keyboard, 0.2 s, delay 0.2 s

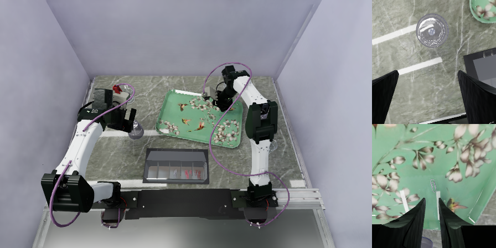R 198 878 626, -34 94 4, 2 -4 100, 18. L -274 780 466, 15 83 54, 96 1 -29, 86. Camera 948, 1 86 52, 100 -1 0

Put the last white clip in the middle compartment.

R> f9 w1 x1
